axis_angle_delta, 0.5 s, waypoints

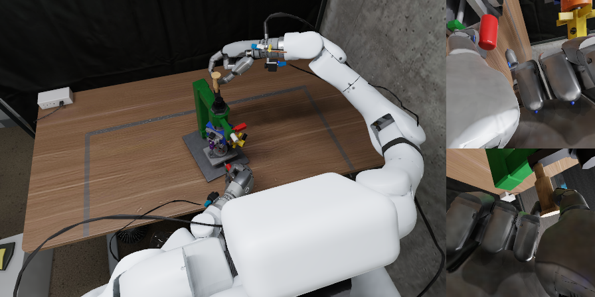R 546 -34 383, -23 60 -77, -93 -36 0, 18, tips -59 -150 230, -57 -177 232, -30 -144 134, -9 -147 131, 10 -154 122. L 378 -49 90, 94 8 -33, 21 -89 39, 42, tips -65 142 225, -63 195 226, -30 153 127, -9 155 124, 10 161 115. Camera -82 119 993, 52 -14 -84, -27 -96 0

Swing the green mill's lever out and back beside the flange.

right position: 0.0 0.0 0.0; rotation: 0.13 0.38 0.92 0.1; gripper: 0.8; thumb: 0.0 0.0 0.0
left position: 0.9 -3.4 1.1; rotation: -0.71 -0.69 -0.12 1.0; gripper: 4.5; thumb: 0.0 0.0 0.0; index: 0.0 0.0 0.0; ring: 0.0 0.0 0.0
